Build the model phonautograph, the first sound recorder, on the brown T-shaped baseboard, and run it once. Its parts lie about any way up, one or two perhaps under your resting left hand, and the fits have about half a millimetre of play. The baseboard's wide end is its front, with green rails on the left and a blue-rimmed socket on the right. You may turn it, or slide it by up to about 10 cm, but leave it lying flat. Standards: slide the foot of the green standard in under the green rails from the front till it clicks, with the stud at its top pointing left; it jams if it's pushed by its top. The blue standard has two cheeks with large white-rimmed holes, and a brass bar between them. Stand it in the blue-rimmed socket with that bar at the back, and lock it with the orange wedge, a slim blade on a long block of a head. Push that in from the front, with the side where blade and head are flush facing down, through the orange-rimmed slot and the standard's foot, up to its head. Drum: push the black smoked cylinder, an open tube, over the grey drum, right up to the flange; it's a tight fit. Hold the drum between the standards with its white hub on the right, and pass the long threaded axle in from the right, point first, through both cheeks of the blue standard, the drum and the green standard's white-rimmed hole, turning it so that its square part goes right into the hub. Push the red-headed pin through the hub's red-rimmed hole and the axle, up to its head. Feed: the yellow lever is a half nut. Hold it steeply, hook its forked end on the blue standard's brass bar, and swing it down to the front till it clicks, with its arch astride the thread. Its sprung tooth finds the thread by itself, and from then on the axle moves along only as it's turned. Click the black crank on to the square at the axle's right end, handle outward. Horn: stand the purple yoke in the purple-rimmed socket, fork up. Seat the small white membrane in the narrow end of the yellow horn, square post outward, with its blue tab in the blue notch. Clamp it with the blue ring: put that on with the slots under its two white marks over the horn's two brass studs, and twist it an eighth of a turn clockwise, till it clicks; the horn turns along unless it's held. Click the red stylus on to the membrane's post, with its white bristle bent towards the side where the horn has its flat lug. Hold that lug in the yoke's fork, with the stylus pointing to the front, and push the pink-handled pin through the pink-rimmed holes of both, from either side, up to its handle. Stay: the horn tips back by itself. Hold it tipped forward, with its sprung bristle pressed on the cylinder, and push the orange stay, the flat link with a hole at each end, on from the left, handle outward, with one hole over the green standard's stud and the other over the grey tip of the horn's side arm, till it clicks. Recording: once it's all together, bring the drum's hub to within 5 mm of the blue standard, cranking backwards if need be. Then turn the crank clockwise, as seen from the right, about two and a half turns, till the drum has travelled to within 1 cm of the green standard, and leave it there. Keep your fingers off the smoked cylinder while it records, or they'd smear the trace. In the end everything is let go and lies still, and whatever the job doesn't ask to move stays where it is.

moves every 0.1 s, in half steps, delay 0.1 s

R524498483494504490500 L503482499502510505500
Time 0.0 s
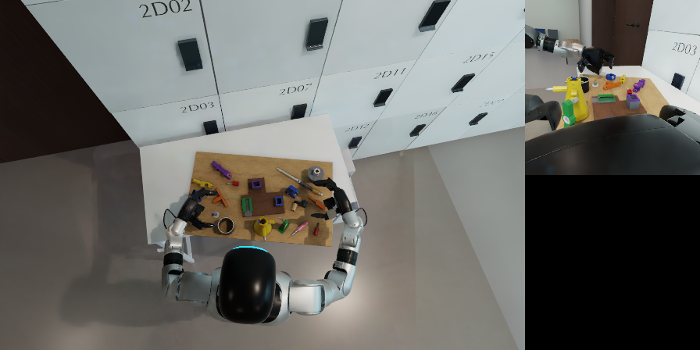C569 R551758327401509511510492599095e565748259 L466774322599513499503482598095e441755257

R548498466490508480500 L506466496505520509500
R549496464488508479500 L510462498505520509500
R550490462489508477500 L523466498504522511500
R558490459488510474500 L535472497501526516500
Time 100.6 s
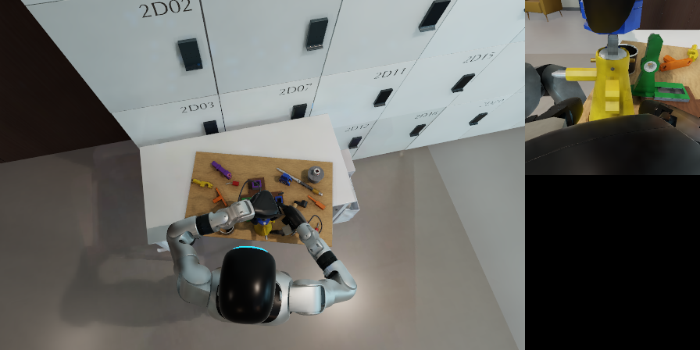C569 R515780312408534482480498598056e567747259 L510760309504595469597503523042e447736294

R490506497500500500505
R481510497500500500505
R478512496498500499505
R490510497499500497505
R492508498499500497505
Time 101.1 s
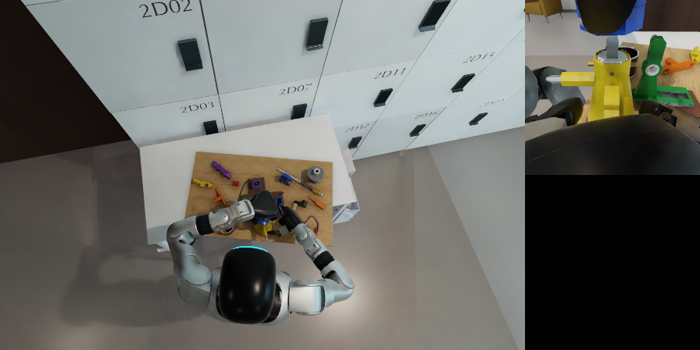C569 R512781312408533482480499598056e565748259 L510760309504595469597503523042e447736294

R487506498501500498505
R486508497501500498505
R486508497501500498505
R486508497501500498505
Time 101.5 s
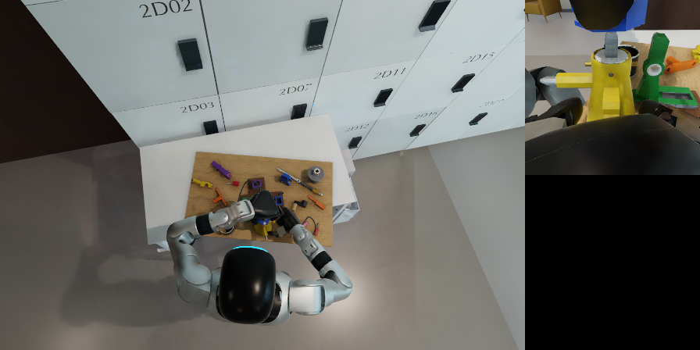C569 R510782311408534482480499598056e564749259 L510760309504595469597503523042e447736294

R490506497501500498505
R496504498501500498505
R498502499501500498505
R498502499501498498505
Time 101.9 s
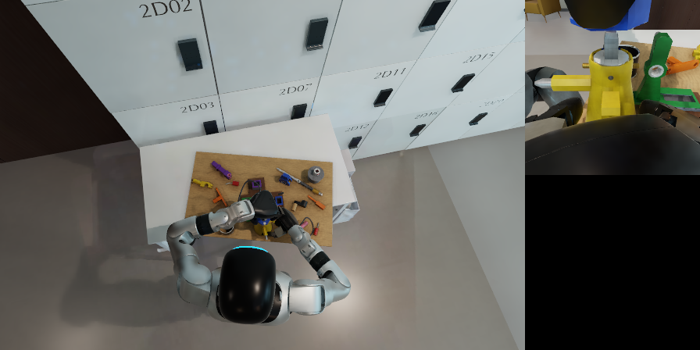C569 R509783311408534482481499598056e563750259 L510760309504595469597503523042e447736294

R498502499499498497505
R498500499500498500505
R500500500500500500505
R500500500500500500505
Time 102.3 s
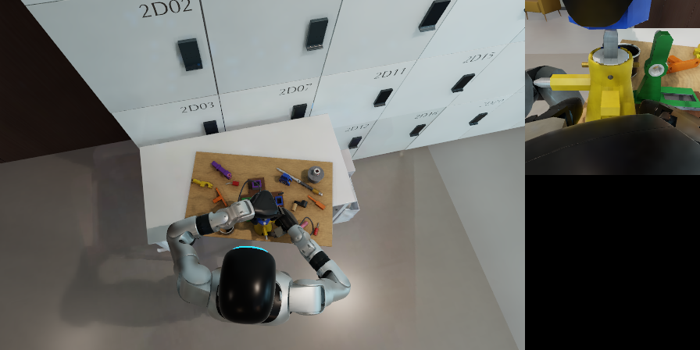C569 R509783311408535482480499598056e563750260 L510760309504595469597503523042e447736294

R500500500500500500460
R501500498500500500460
R500500500500500500460
R500500500500500500460
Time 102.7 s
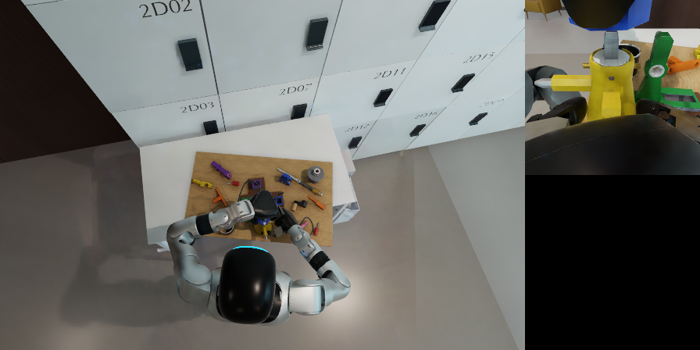C569 R509783311408535482480499598048e563750260 L510760309504595469597503523042e447736294

R500500500500500500460
R500500500500500500460
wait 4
L500506500
L500512500
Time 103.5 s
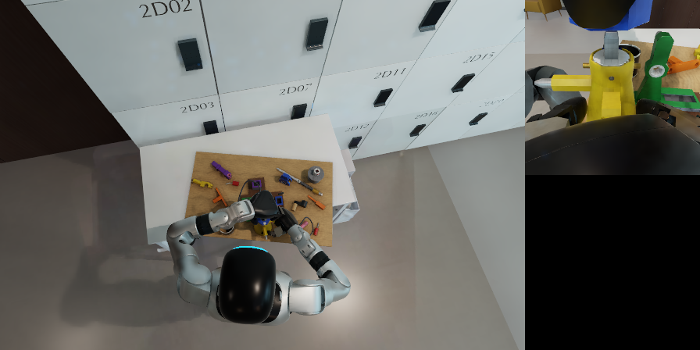C569 R509783311408535482480499598048e563750260 L510760309504595469597503523042e447737294

L499510502
L499512502
L500514500
L500512500
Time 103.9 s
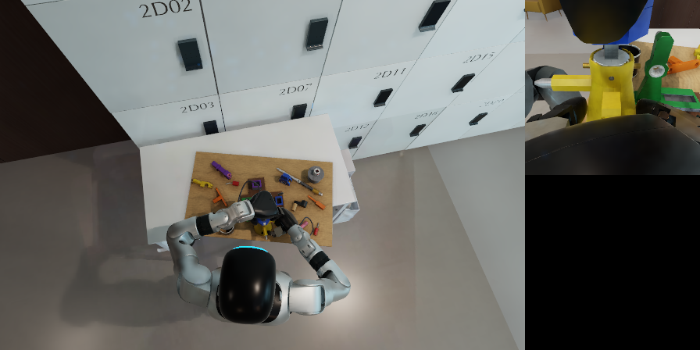C569 R509783311408535482480499598048e563750260 L510762309505595469597503523042e447737293

L499512502501502503490
L500514500
L500512500
L503506499
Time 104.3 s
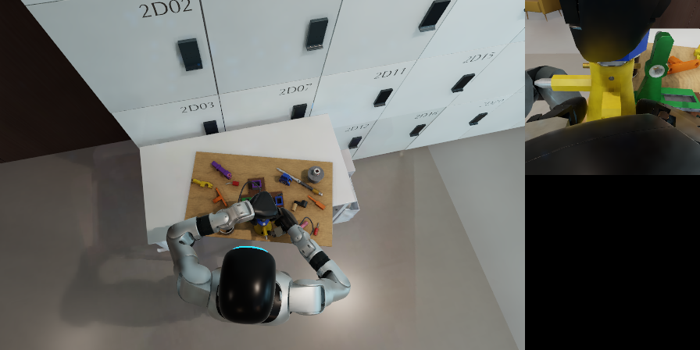C569 R509783311408535482480499598048e563750260 L510764310503595469597504523042e447738293

hold
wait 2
L501502498
L500504500
L500506500
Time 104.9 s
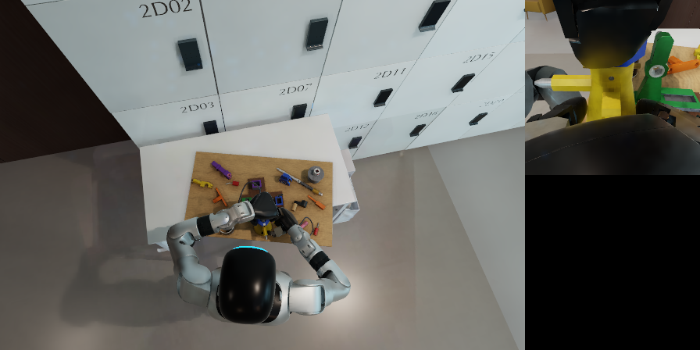C569 R509783311408535482480499598048e563750260 L510765310503595469597504523042e447738293

L500506500
L500506500
L500508500
L500504500
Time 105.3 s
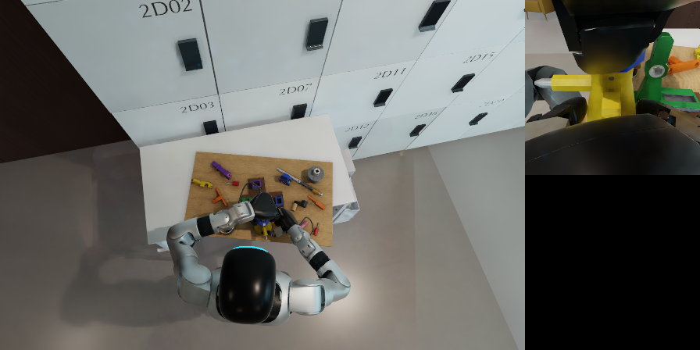C569 R509783311408535482480499598048e563750260 L510766310503595469597504523042e447738293

hold
L500502500
L500504500
L500506500
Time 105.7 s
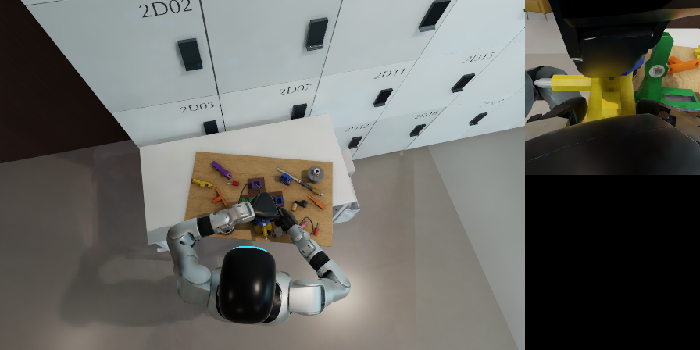C569 R509783311408535482480499598048e563750260 L510767310503595469597504523042e447738292

L500508500
L500508500
L500508500
L500508500
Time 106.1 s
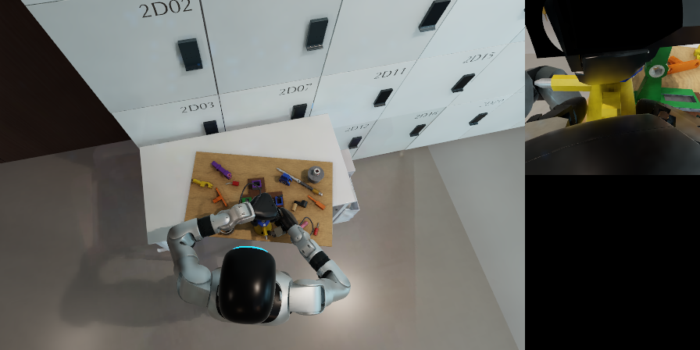C569 R509783311408535482480499598048e563750260 L510768310503595469597504522042e447739292

L498510499
L498510499
L500508500
L499506502
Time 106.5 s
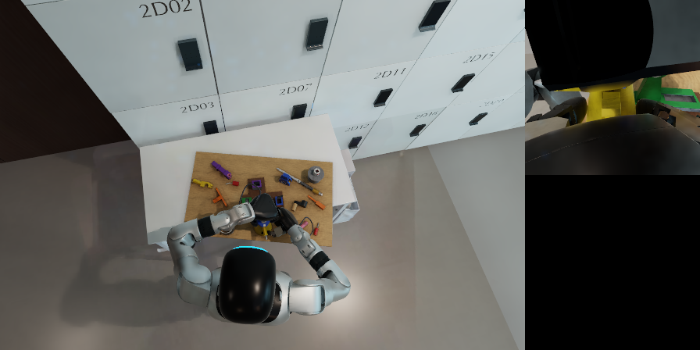C569 R509783311408535482480499598048e563750260 L510769310504595469597504523042e447739292

L498504499
L500500500
hold
L498498499
hold
L498496499
L498496499
L496498498
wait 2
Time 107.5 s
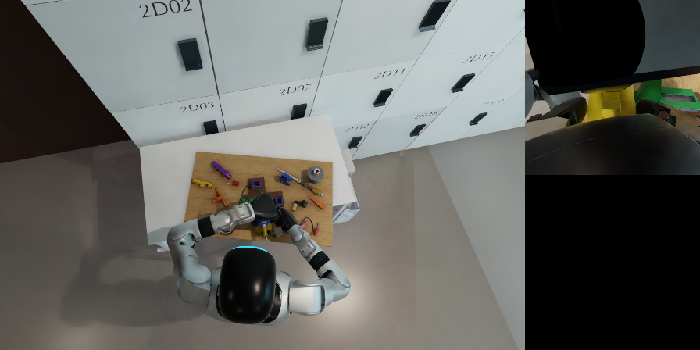C569 R508783311408535482480499598048e563750260 L510769310503595469597504522042e447739292

hold
L497500501500512500490
L497500501500526500490
L497500501500536500490
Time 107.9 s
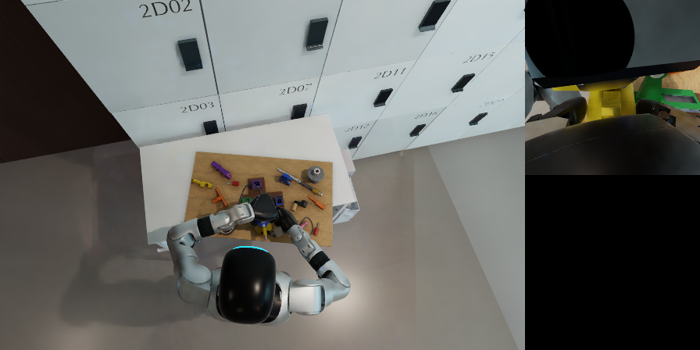C569 R508783311408535482480498598048e563750260 L510769310502595469598504519042e447739292

L496502498502540501490
R500502496 L497502496502540501490
R502502496 L496502498502540501490
L497502501499540502490
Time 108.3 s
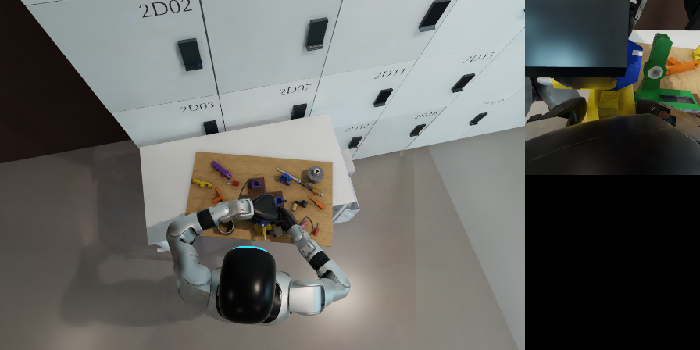C569 R508783311408534482480498598048e563750260 L509769310495595471600504496042e448735295

L497502501499538502490
L495500502499538502490
L495500502499536502490
L494500504499536502490
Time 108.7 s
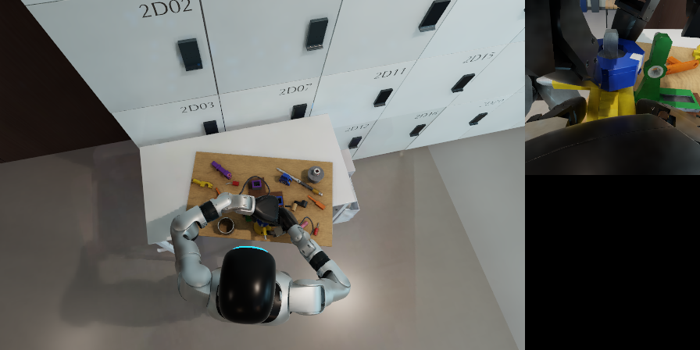C569 R509783311408535482480498598048e563750260 L509769310488596473596505473042e452732298

L494500504499536502490
L494500504500538500490
L493500505501538503490
L493500505501536503490
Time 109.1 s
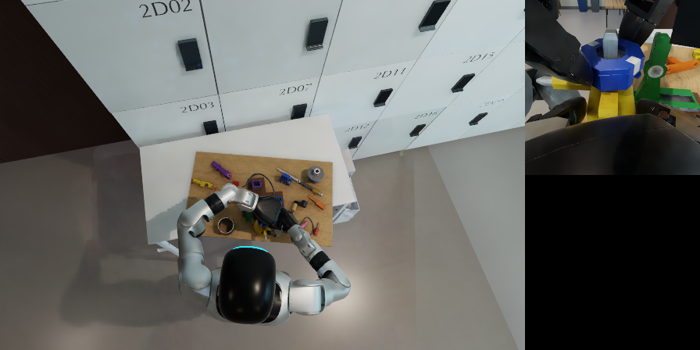C569 R509783311408535482480498598048e563750260 L509769309482596477587505451042e458728301

L493500505501536503490
L493500505499522502490
L493500505499510502490
R497502496 L494500504
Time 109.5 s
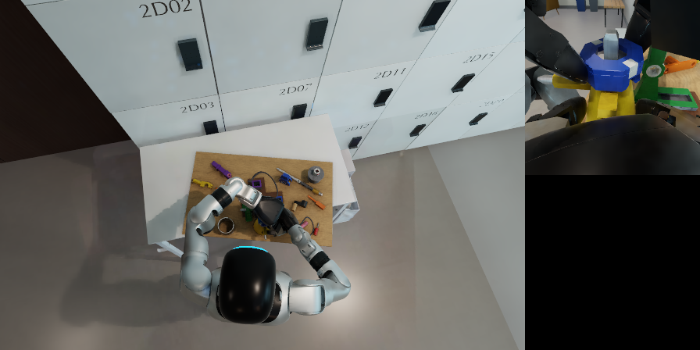C569 R509783312408535483481498598048e563750259 L509769310478596480577504436042e464726303

R496500498 L496500505
L496498505
L496498505
L496500505
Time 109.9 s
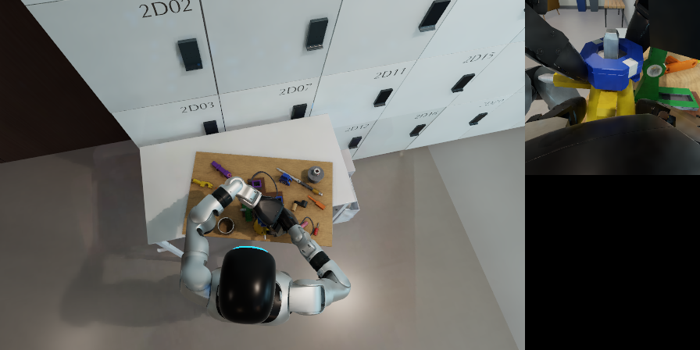C569 R509783311408535483481498598048e563750259 L509769310478596480576504435042e464726303

L497500505
L497500505
L498500504
hold
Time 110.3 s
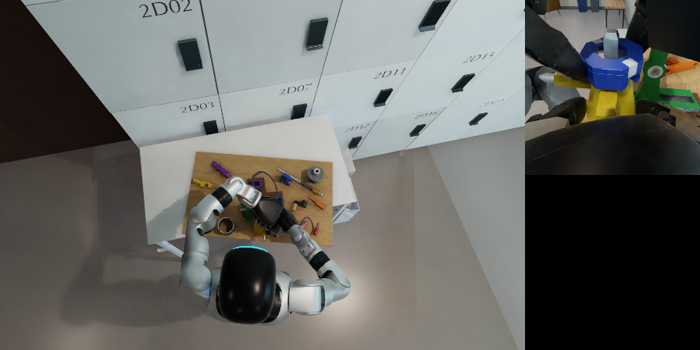C569 R509783311408535482481498598048e563750260 L508769310477595480576504435042e465725303

hold
L499496502
R502500501 L498494499501502498490
R502500501500502500516 L498494499501500498516
R504502502501502498516 L500494500501500498516
R504502502501502498513 L500496500498500499514
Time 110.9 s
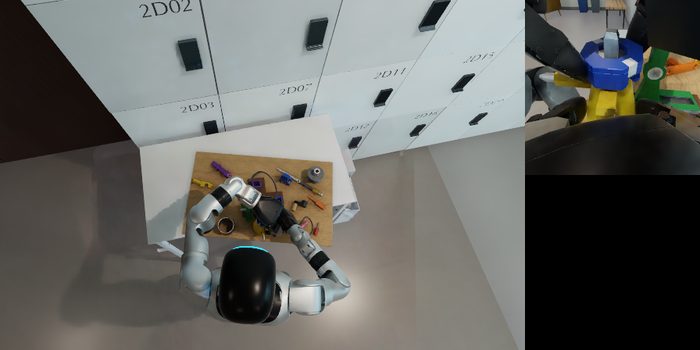C569 R508783311408535482480498598049e563750260 L507769310477595481576506435043e464725303

R503500504503502499509 L508496493495502496509
R503498504502502501507 L510498489494502495508
R503498504502502501507 L510498489495502496507
R502496505503500499506 L507498490495502496506
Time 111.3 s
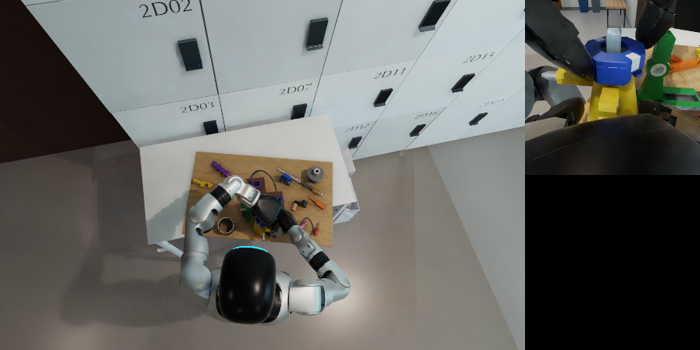C569 R508784311408535481480500598053e563750259 L507768311476595482576507436048e464725303

R502496505503500499506 L507498490495502496506
R500496504502500501505 L504500493497502496505
R500496504502502501505 L502500496498500499505
R500496504502500501505 L501500498500500500505
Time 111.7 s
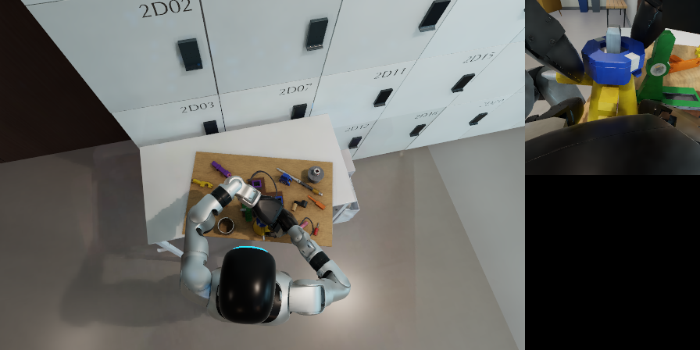C569 R509784311408535482480499598054e563750259 L508768310477596481576505435049e464725303

R499496502502500501505 L500500500500500500505
R497498501502500501505 L500500500500500500505
R498500499500500500505 L499500502500500500505
R500500500500500500505 L499500502500500500505
R519492503500500500505 L504480506500500500505
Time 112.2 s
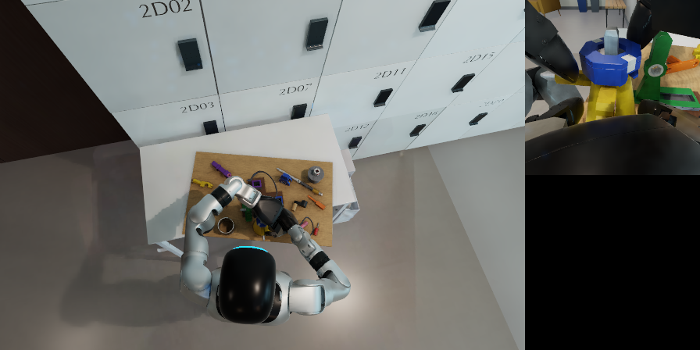C569 R509783311408535482481499598054e564750259 L508768310478596480576504435049e464724303

R539486508500500500505 L509460509502500501505
R550476511497500501505 L520444519502492501505
R550472511496502503505 L524442528502484501505
R557468515495504502505 L525462539506470501505
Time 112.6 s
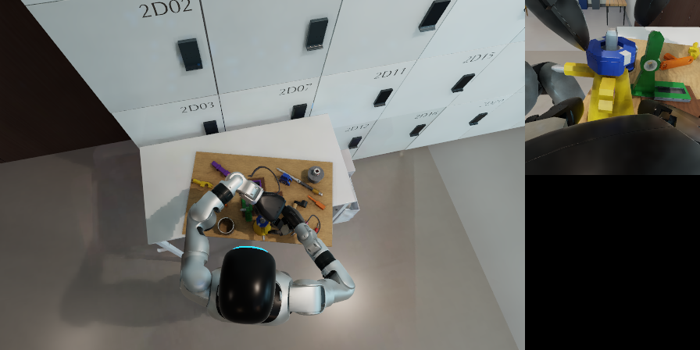C569 R515781313409536482480499598054e566747259 L510761312478596482577506436049e465721304

R560458518496506503505 L525482548511460501505
R565454516497508501505 L519498547511458501500
R568450516499508502505 L515502543510464503500
R566452515497508501505 L510502538508468502500
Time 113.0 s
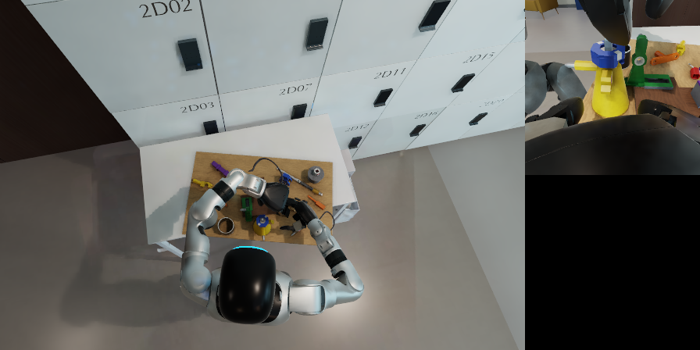C569 R526775315409537484483501599054e571742258 L514758319481597483588510454049e466719304

R565450512498510499505 L507504535506468501500
R569450509499512497505 L506506534506468501500
R573448507499512497505 L505506536506468501500
R547462508500508500505 L503502526504478500500
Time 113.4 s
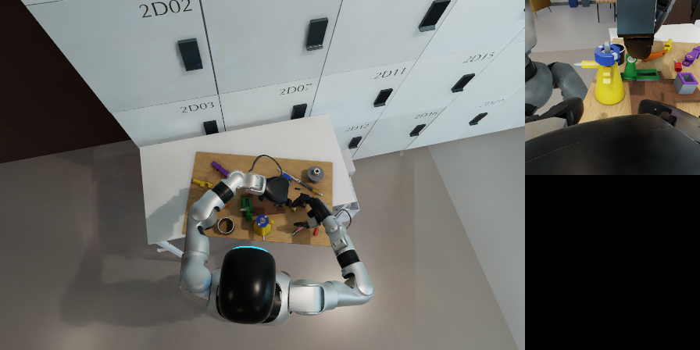C569 R538768316409539488488502599054e576736256 L515759325483597483595512471049e466720304

R551462505501510498505 L501504525504478500496
R563462499500514496505 L498506528506476501500
R579456498501518494505 L497508534508470502500
R550464502502512496505 L497504525505480503500
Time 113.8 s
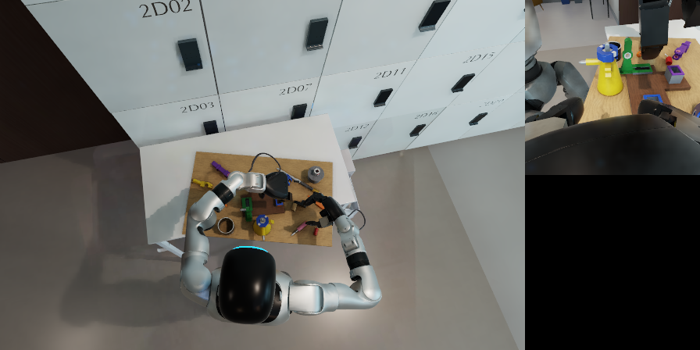C569 R547762316410542493494503600054e578730253 L516761329485597483598512485049e465721304

R554466500502514496505 L496504527505478503500
R568468493501518494505 L493506528505476503500
R584464488500522491505 L492508534508470502500
R557466497503514495505 L495504524506480501500
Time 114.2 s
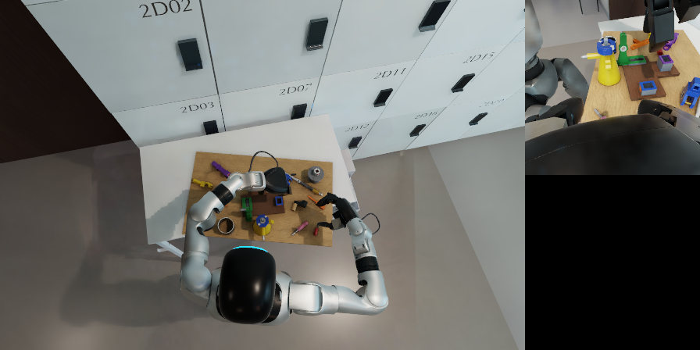C569 R557758314411546500502505600054e580724249 L515762333486598483599514499049e465722304

R556472494503516495505 L492504525506478501493
R568478489500520491505 L489506528505474503493
R583478480499526488505 L486508533507470504495
R585478481501528489505 L483510539508464502494
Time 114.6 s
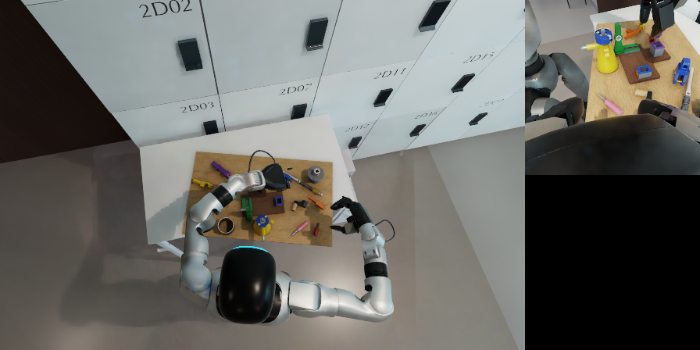C569 R568756310414551506512507599054e581719245 L514764337488598483598514514044e464724303

R583484476501528489505 L482512538508460502495
R562482488504520491505 L486508529508470502500
R548492492504516493505 L481506531508468502495
R544504492501516494505 L477510533510464503495
